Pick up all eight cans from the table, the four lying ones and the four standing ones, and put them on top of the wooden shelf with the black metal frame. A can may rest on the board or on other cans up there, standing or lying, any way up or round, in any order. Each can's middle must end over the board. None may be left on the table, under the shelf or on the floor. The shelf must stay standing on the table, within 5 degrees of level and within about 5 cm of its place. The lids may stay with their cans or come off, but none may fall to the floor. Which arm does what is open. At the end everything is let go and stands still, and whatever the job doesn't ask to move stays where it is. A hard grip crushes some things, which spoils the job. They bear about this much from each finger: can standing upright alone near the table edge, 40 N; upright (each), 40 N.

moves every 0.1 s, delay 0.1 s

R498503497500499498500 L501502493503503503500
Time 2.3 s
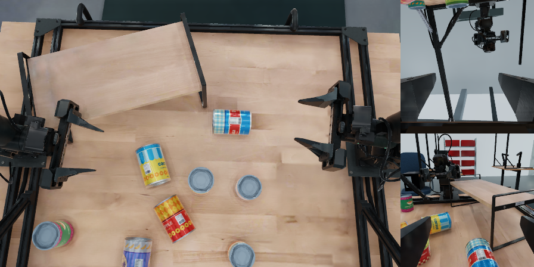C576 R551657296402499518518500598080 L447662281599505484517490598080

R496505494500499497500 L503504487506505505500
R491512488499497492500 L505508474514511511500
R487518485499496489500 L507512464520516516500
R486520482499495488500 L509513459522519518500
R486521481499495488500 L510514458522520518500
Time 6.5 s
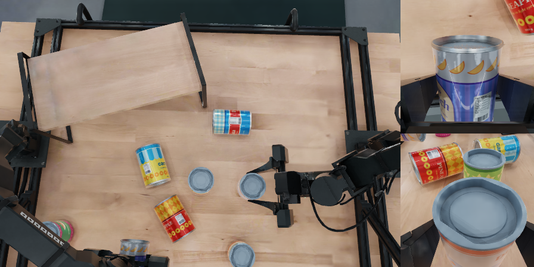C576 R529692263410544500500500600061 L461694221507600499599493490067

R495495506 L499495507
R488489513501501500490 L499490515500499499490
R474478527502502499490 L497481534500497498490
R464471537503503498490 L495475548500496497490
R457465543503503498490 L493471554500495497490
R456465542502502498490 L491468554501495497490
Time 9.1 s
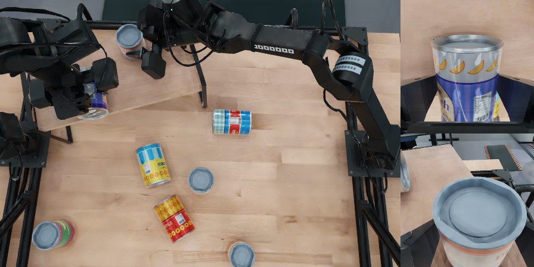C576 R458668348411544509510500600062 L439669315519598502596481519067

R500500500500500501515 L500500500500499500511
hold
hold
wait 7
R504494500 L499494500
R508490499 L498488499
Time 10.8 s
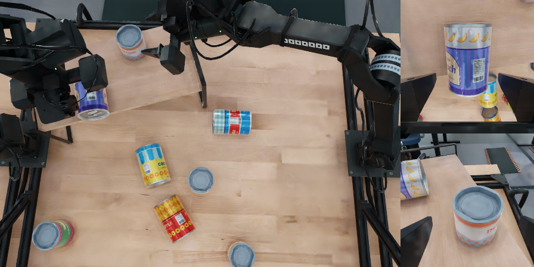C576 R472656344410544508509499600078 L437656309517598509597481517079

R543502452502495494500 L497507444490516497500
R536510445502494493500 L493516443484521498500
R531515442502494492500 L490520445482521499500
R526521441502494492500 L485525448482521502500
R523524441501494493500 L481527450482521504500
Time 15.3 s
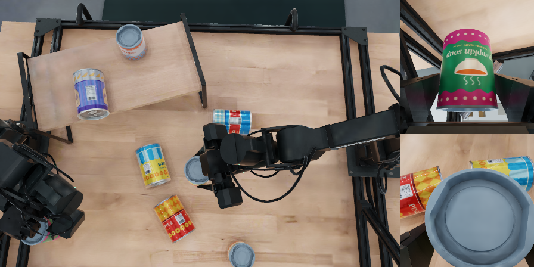C576 R497684273426566488484499599063 L410683241480575437595500469063

R490472539501509501490 L508472538500465501490
R490471539501509501490 L508471536500465501490
R490470538501509501490 L508471535500464501490
R490470539501509501490 L507469534500464501490
R491470539501509501490 L507469533500464501490
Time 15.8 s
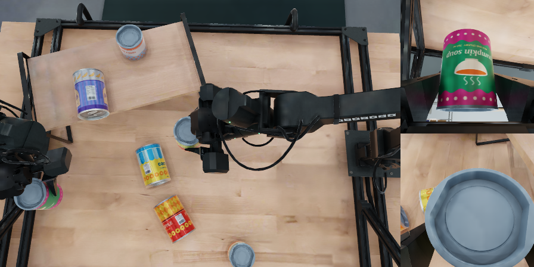C576 R491670293424565501500498600063 L415668258519576438595501530063

R491471539500509501490 L507469532500464500490
R491472539500508500490 L507470532500464500490
R491475540500508500490 L506471533500464500490
R492477541500508500490 L506472534500464500490
R491479542499507500490 L505477537500464500490
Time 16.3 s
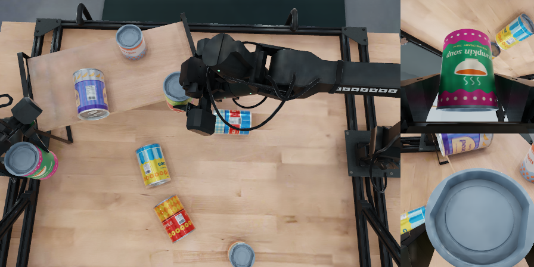C576 R487656313425565513515497599063 L418652274553576461560499580063

R490482544499507499490 L504481539500464500490
R490488545499507499490 L503487540500464500490
R490492545499507500490 L502492541500464500490
R489501545499506500490 L501501543500463499490
R488507545499505500490 L501508543500464499490
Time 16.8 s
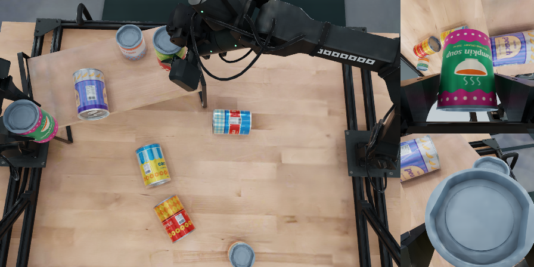C576 R482650336427565521527499596063 L421645294565576501500499600063

R490517539499503499490 L500521541499470499490
R491523533 L499530539500474500490
R494525519 L499534524500486500490
R497524507 L499533512500494500490
R499518500 L499525504
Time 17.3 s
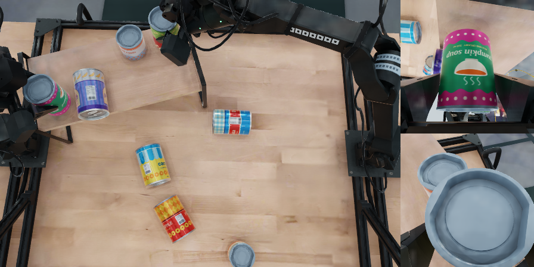C576 R479660352429566523531500595063 L421658311560575528458500591063

R500512500 L501516500
R500506500 L501508500
R499504500 L500505501
R500502500500501500517 L500502501500500500518
R500501500500500500517 L500501500500500500518
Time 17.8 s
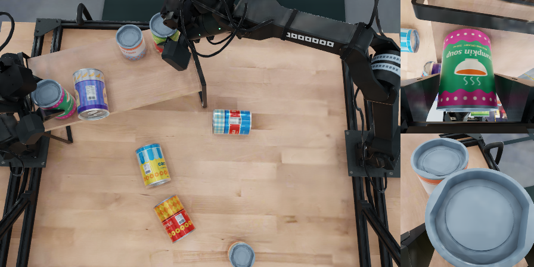C576 R479664351429566523530500595065 L421664311559575528458500591065

R500501501500500500513 L500500500500500500514
hold
hold
hold
hold
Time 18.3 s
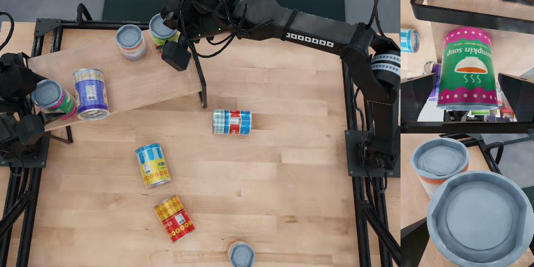C576 R479664351429566523530500595078 L421664311560575528458500591079

R502497499 L497495498
R505492498 L494489497
R511482496 L488473494
R516474494 L483462492500500502500
R524480491500499501500 L491458492496499504500
R529491488 L502460494492497506500
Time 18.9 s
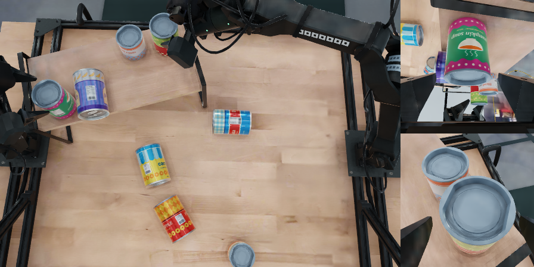C576 R484657349428566523531500595078 L416652308559576527459500591079

R530502485499498503500 L517470496489493506500
R529505483498497505500 L526478497488490505500
R529507482497495507500 L535488493486487504500
R529509480497494508500 L538493490485485503500
R528512479497494508500 L541503485484483504500
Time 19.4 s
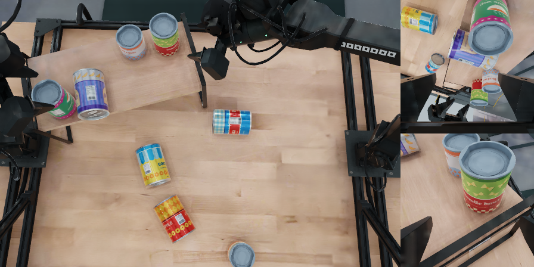C576 R498658341422561517526505597078 L427640305547586518445513582079

R527513477497495507500 L541510484484480506500
R526516475498495507500 L541519480486479507500
R525519475499495507500 L540523479487477506500
R523523474500495506500 L537530477488476507500
R522525474500495506500 L535533476488475507500
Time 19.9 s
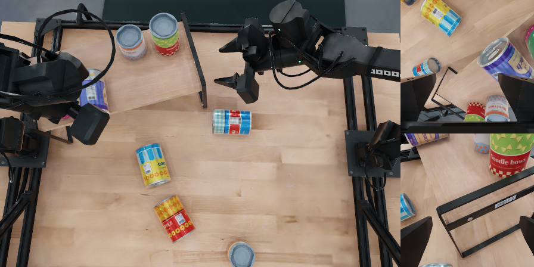C576 R511665329414551508516511598078 L448649296529595510417520552079

R521527474501496505500 L532539476490473507500
R520529474502496504500 L530543477491472507500
R520529475504496504500 L526548479492472508500
R521530477505497503500 L524550480493471508500
R522529477505498502500 L522552483495472507500
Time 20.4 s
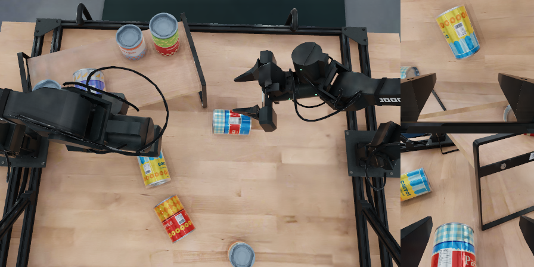C576 R522679316410544503508509599078 L462671284512599507401511505079

R522527478505498502500 L519553486496472506500
R516519485504498501500 L514539491497480504500
R511512490503499501500 L509527494498487503500
R504505495 L504513497499495502500
R502502498 L502504499
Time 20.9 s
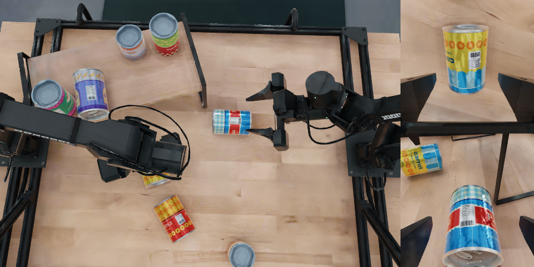C576 R530689308409542504505502600078 L469690279501600505405502470079

hold
hold
hold
hold
R491511500 L500512500
R482522500 L501523500
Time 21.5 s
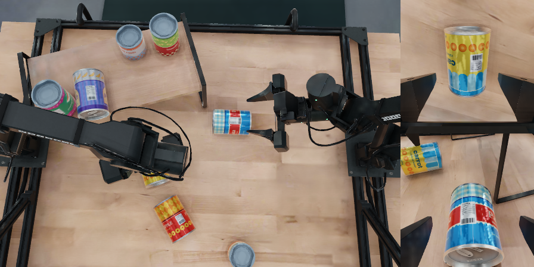C576 R530691308409542504505502600078 L469691279501600505405502469079

R475527500 L502531500
R474530501 L502533501
R481523500 L501525501
R488514500 L501516501
R494506500500500500483 L501506500500500500482
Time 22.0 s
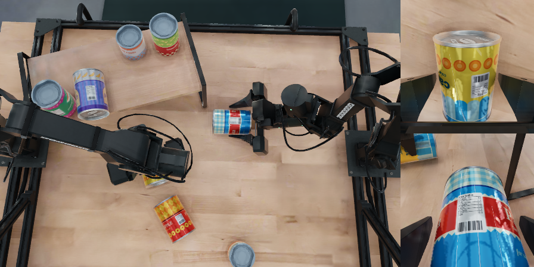C576 R520703308409542504505501600078 L469704279501600505405502469079

R497502500500500500483 L500503500500500500482
R499500501500500500482 L500501500500500500482
R500500500500499500488 L500500500500500500489
R500489500500500500488 L500489500500500500489
R500478500500500500488 L499478500500500500489
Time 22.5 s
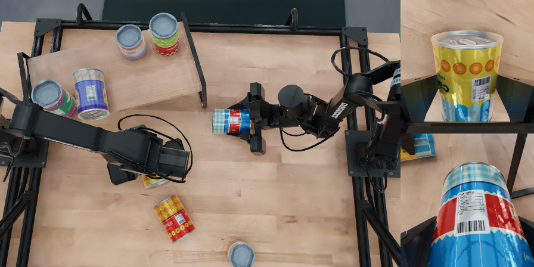C576 R519703308409542504505502600067 L469705279500600505405502469067

R500471500 L499469500
R500467500 L499466500
R500479500 L500478500
R500493500 L501493500
hold
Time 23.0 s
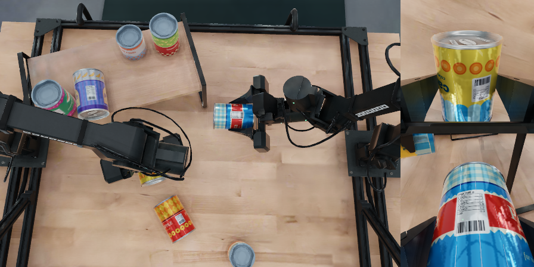C576 R519692308410542504505502600067 L469693279500600505405502469067

hold
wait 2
L499490503502500497490
R499499501 L498481504504501494490
R495493497499502500490 L495462512509503487490
R489487495498504499490 L492448519513505481490
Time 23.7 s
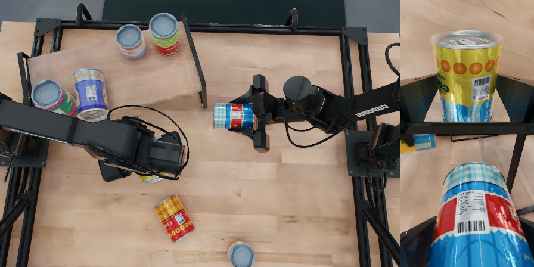C576 R518691308409542504505502600067 L469688280507599509405509471067

R478474490497510498490 L489441529515505480490
R469463487496515497490 L488442535514505481490
R465455488496519497490 L487448544512505485490
R466452492496520497490 L485454550510505488490
R466450499498520498490 L484461554507504493490
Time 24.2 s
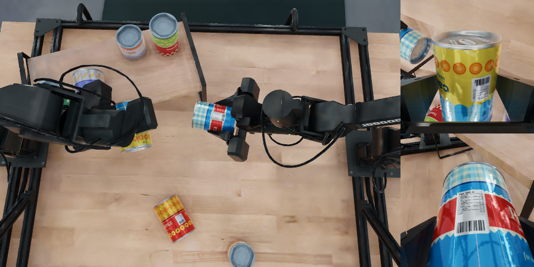C576 R505676303414547522527505596067 L464660298538588527411543486067

R467450505499521498490 L483466556504504497490
R466457512500522499490 L481473558500503503490
R464462517501521500490 L479477558498503506490
R461473523501522501490 L475483558495502510490
R459480526502522501490 L472489558492502513490
